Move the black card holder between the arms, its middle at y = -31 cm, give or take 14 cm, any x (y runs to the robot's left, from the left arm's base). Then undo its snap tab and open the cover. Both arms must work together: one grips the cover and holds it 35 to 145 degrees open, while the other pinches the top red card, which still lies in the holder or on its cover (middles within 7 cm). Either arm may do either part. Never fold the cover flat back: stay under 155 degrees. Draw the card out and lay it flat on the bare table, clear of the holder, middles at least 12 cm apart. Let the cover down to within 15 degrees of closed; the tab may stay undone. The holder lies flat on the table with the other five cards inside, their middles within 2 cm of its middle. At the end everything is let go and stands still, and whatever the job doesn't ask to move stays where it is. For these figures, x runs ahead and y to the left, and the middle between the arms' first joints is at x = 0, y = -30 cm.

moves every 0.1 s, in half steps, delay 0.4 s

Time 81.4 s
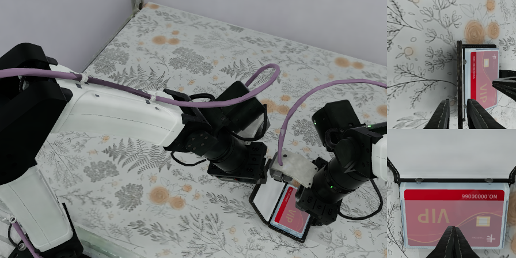C552 R550671336477597512546500589000 L533663347559580507575448460014

L497502499498500501495
L497502497
L497502497
L495504498
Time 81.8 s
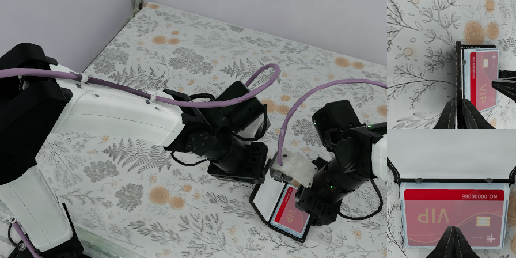C552 R550671336477597512546500589000 L533663347559580507575448460004

L492506501496500495507
L488510503492500488500
L485514505487500480500
L481520502484500474500
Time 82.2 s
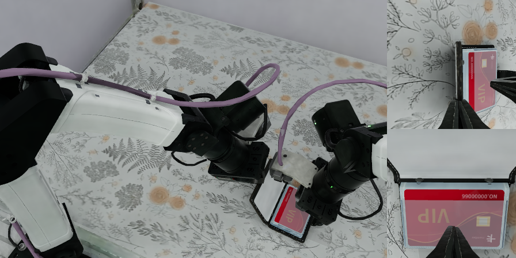C552 R550671336477597512546500589000 L533662347560580506575447460003

L484516498487500480500
L484516498487500480500
L484518498486500478500
L484518498487500482500
L484518498487500482500
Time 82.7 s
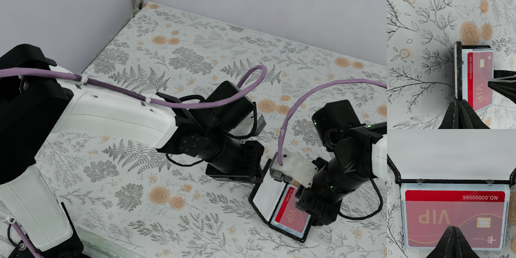C552 R550671336477597512546500589000 L532664348568574502569438463003

L486518498487500482500
L488518497488502483500
L489516496489502485500
L491514495491502491500
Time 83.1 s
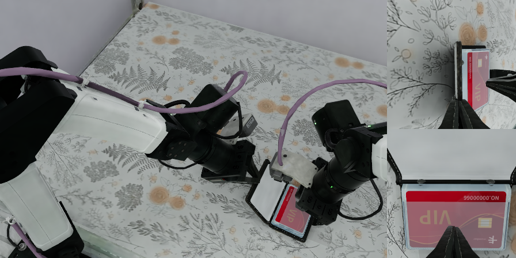C552 R550671336477597512546500589000 L531665348574568500564430466003

L490512493493502494500
L490510493495502498500
L490510493
L490510493
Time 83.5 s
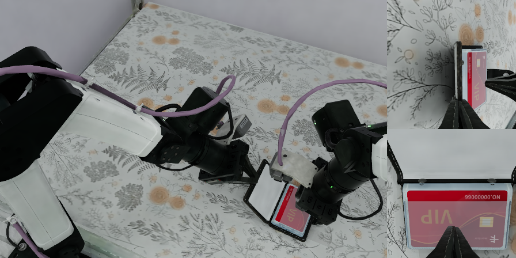C552 R550671336477597512546500589000 L531666349578562498559425469003

L490510493
L490510493
L490510493
L490510491
L492510493
L494508492
L494508492
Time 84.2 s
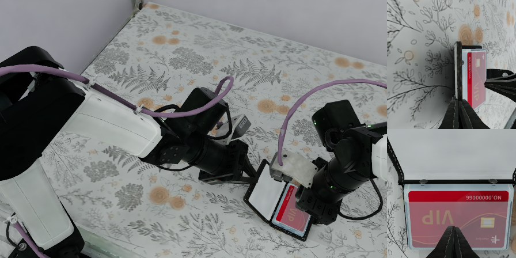C552 R550671336477597512546500589000 L531666349579562497558424470003

L494508492
L494508492
L494508492
L494508492
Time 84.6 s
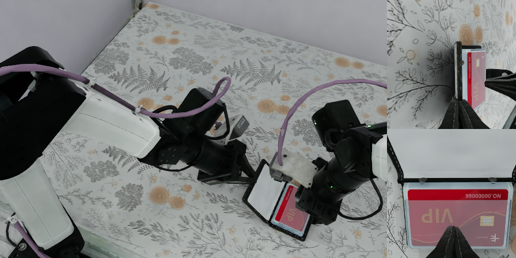C552 R550671336477597512546500589000 L530666349579561497557424470003

L494508492
L495508494
L495508494
L495508494
L497508493
L495508494
L496508495
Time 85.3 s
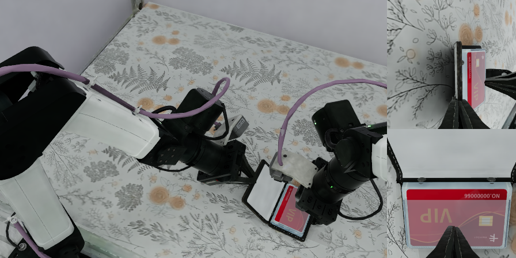C552 R550671336477597512546500589000 L530666349580560497557423470003

L496508495
L496508495
L496506495
L496506495
L496508495
L496506495
L496508495
L496508495
L496508495
L496508495
L496508495
L496506495
L496506495
L496506495
L496508495
L496508495
L496506495
L496506495
L495506498
L496506495
L496508495
L496506495
L495506498
L495506498
L496506495
L496506495
L496506495
L497506497
L496506495
L497506497
L497506497
L495506498
L497506497
L497506497
L496506495
L497506497
L495506498
L495506498
L497506497
L496506495
L496506495
L497506497
L497506497
L497506497
L497506497
R497506503 L495508498498500501490
R495512509 L495508498496500500498
R491516510 L495510498495500498498
R488520512 L494510496494500496498
R485518515 L496510495
R483526516 L496508495
R480528518 L496506495
R479530516 L496506495
R477530517 L496506495
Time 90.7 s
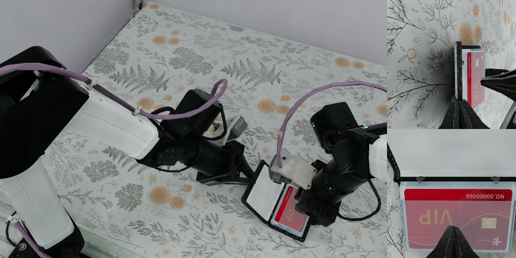C552 R550673336477597510546501589000 L530667349581558496555422471003

R477530517 L496506495
R475530518 L497506497
R476530515 L497506497
R478530514 L497506497
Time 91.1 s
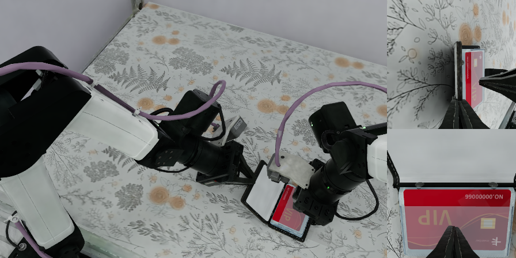C552 R548673337476596512546500589000 L530667349581558496554421471003

R479530512 L495506498
R481530511 L495506498
R481530511 L497506497
R477530512 L496504495
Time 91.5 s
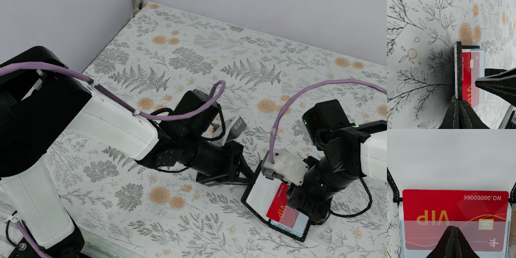C552 R546673339475596513545500589000 L530667349582558495554421472003

R473530514 L497504497
R474514511501498502500 L495504498
R474498511502498505500 L495504498
R475476509508498512540 L497504497
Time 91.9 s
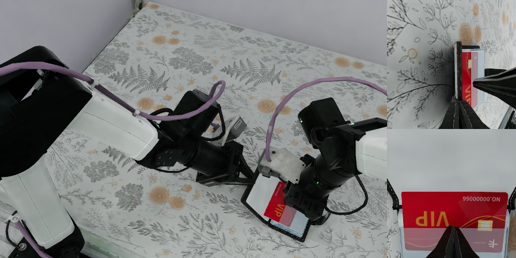C552 R545673340476596512546500589000 L530667349582558495554421472003

R474454510511498519540 L497504497
R473434512514498522540 L497504497
R476420515517500523540 L495506498
R481422517516500521540 L495506498
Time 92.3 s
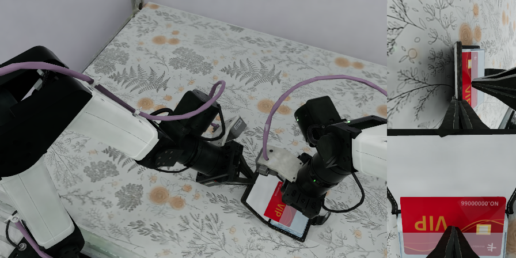C552 R544673340475596512546501589009 L530667349582558495554421472003

R483434516514500516533 L495506498
R483450516509500511513 L495506498
R488470516508502507507 L495506498
R488482516510502507500 L495506498
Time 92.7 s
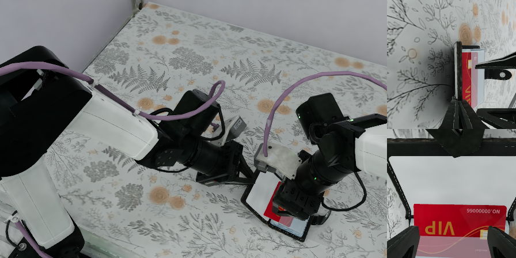C552 R541667340468594514545502589079 L530667349582557495554421472003

R490488517510502507500 L495506498
R492490517510502507500 L495504498
R494496516507502506500 L497504497
R494502511505502506500 L497504497
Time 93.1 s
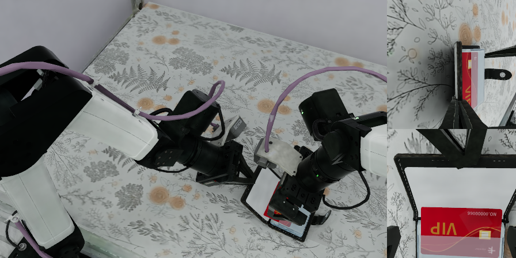C552 R540666340466593514545502589091 L530667349582557495554421472003

R494504511505502506500 L497504499
R496512511504502505500 L496504500
R495514509504502505500 L497504497
R496510511504502505500 L497504497
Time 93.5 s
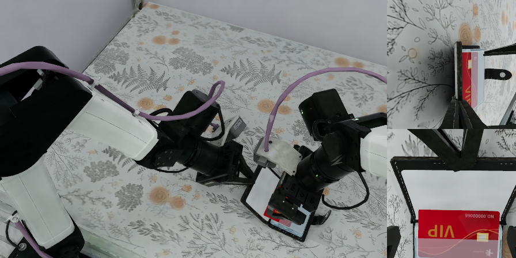C552 R540667341466593516545501590091 L530667349582557495554421472003

R496506511504502505500 L497504497
R496500511504502505500 L497504499
R494500511 L497504497
R495498509 L497504499
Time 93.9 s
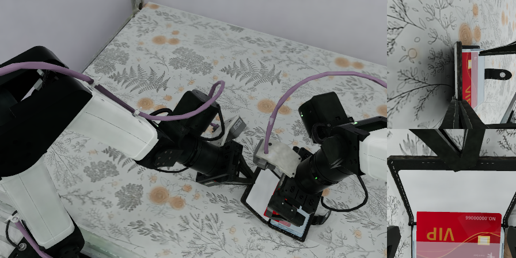C552 R540668341466592516545501590091 L530667349582557495554421472003

R495498509 L497504497
R497500508 L497504499
R495498509 L497504499
R497500508 L497504499
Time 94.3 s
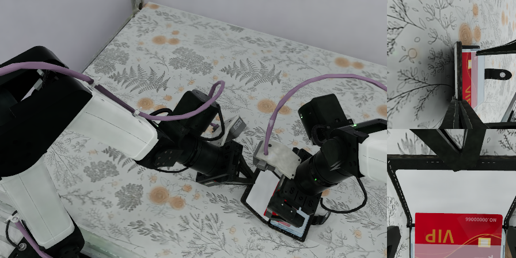C552 R540669341465592517545500590091 L530667349582557495554421472003

R495498509 L497504499
R497498508 L497504497
R495498509 L497504499
R495498509 L497504499
R495498509 L496504500
R495498509 L497504499
R497498508 L497504499
R496498506 L497504499
R496500506 L497504499
R497500503 L497504499
L497504499
L497504499
hold
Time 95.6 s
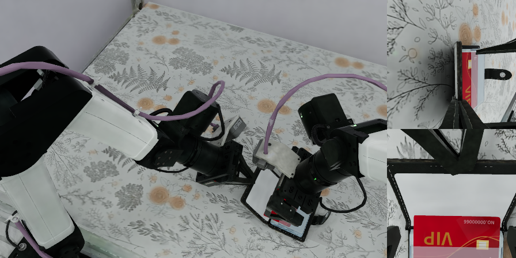C552 R539668342464592518545500590091 L530667349582557495554421472003

hold
hold
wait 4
R503506501
R503512501
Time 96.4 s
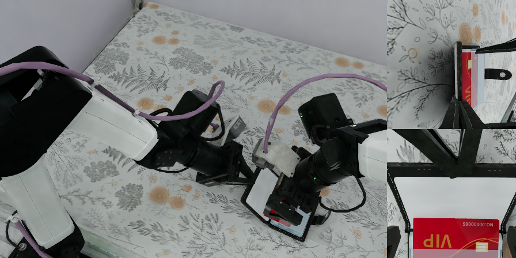C552 R539669342464591518545500589091 L530667349582557495554421472003

R501512502
R502514504500502500500
R502514505
R502510505
R502506504
hold
R499498503
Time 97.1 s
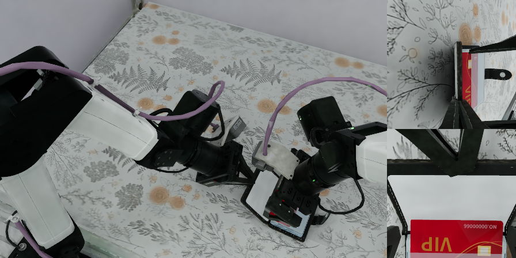C552 R539671342464591518545501589091 L530667349582557495554421472003

R501498502
hold
hold
R501502502
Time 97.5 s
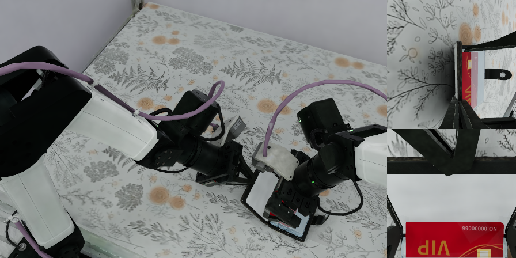C552 R539672343464591518546500589091 L530667349582557495554421472003

R500506500
R500512500
R502516499
R500514500
R501508502
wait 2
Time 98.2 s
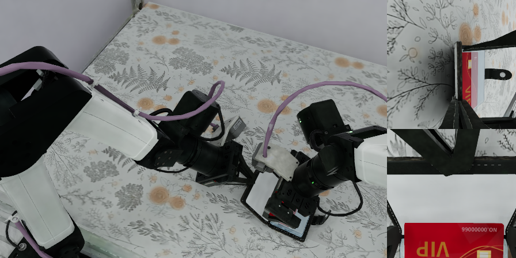C552 R539673342464591518546500589091 L530667349582557495554421472003

hold
hold
R500502500499502498495
R502500499499502498495
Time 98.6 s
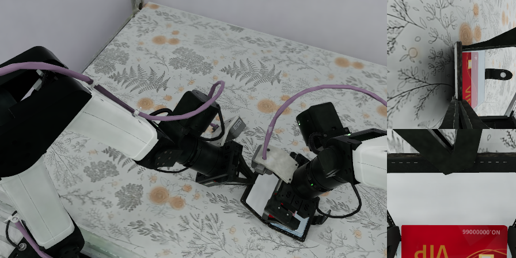C552 R539674343464591519546500589091 L530667349582557495554421472003

R500500500499502498494
R500500500499500498494
R500500500499500498495
R502500499499500498494
R502500499499500498495
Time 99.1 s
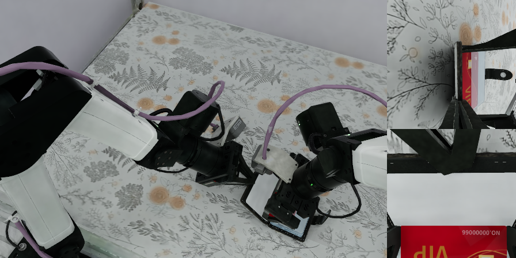C552 R539674343464591519546500589086 L530667349582557495554421472003

R502500499499500498495
R502500499499500498507
hold
hold
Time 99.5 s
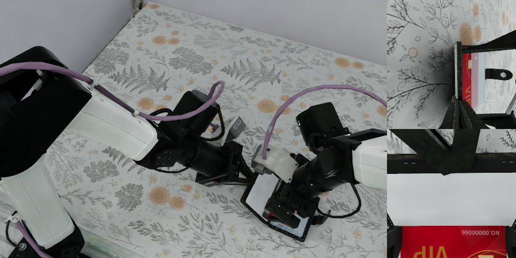C552 R539674343464591519546500589085 L530667349582557495554421472003

hold
L498502501498500496498
L496506502496500491498
L496508502494500487498
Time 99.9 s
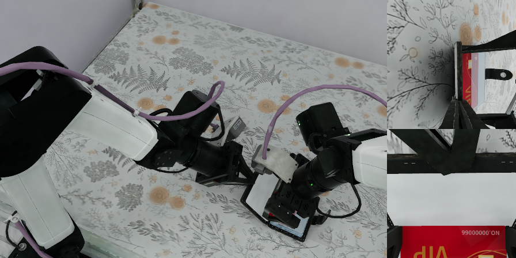C552 R539674343464591519546500589085 L530667349582557495554421472003

L495510504493502484498
L497510503491502484498
L497510503491502484498
L497508503494502487498
L499506503496502491498
L499504503498502495498
